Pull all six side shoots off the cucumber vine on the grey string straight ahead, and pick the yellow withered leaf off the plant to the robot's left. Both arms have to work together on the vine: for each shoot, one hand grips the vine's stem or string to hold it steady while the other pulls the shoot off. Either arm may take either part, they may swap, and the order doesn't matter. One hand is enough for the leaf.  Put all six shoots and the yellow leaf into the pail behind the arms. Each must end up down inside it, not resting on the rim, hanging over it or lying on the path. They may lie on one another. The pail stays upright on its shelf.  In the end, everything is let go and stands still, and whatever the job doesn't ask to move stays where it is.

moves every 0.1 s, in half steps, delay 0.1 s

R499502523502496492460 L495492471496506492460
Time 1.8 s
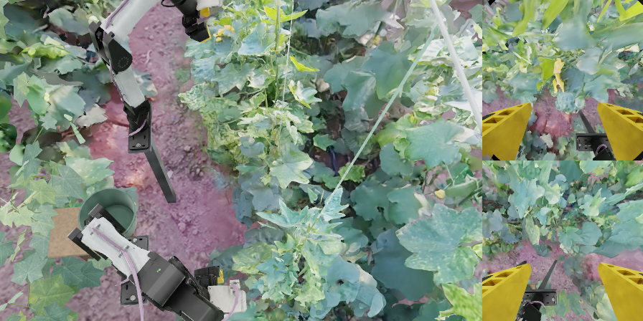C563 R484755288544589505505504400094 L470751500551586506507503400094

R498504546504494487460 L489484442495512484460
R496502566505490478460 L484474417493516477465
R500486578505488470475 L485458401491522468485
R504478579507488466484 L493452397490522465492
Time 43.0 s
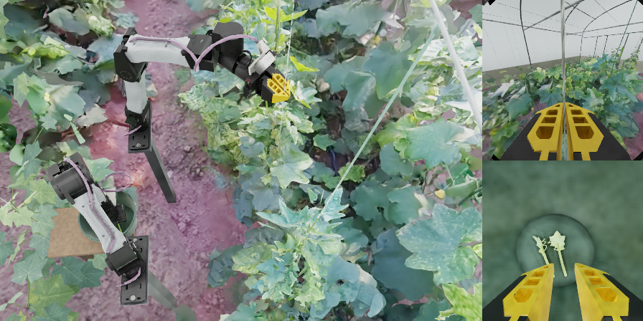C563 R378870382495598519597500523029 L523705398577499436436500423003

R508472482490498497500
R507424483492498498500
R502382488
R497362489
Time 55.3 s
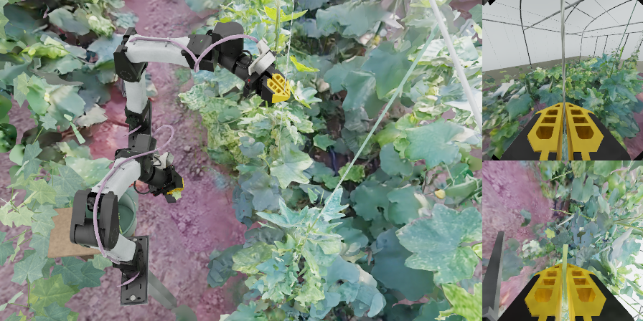C563 R443812385555584503582446520004 L523705398577499436436500423003

R411538484504502528497
R411538484501502530497
R412538487503502530497
R410538486501502530497
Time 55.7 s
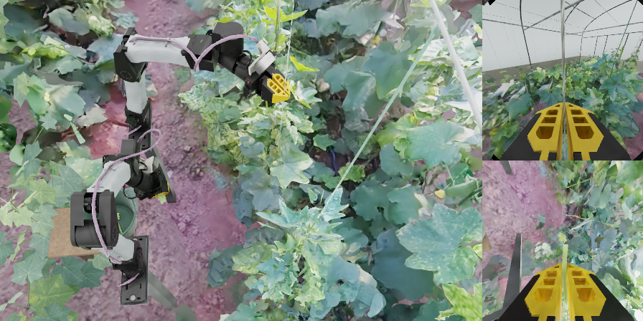C563 R429817385544590506587456521004 L523705398577499436436500423003

R409540488501502530497
R411540490501504530497
R413544491501504530497
R411548488499504529497
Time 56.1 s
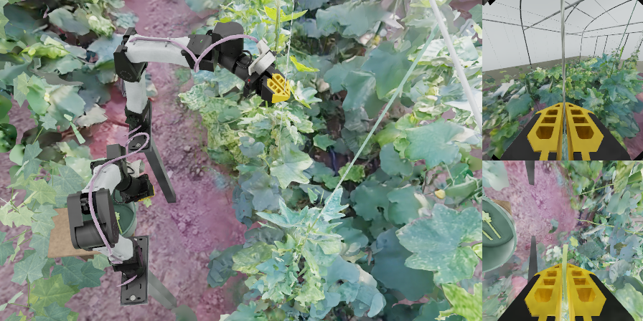C563 R416823384532594510592466521004 L523705398577499436436500423003

R411548488499502529497
R411546490499502529497
R409544494499502529497
R411544495500502527497
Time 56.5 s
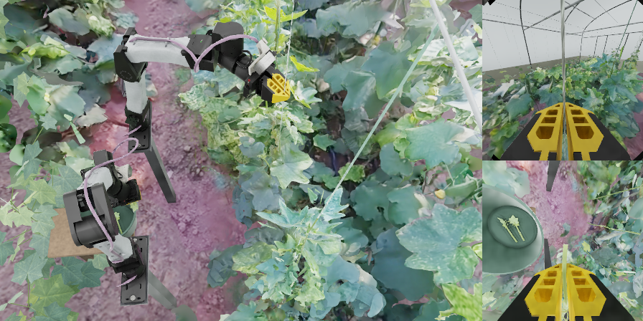C563 R402829383520597512595477523004 L523705398577499436436500423003

R411544495500502527497
R412544493502502528497
R411544495501502530497
R415550496500502527497
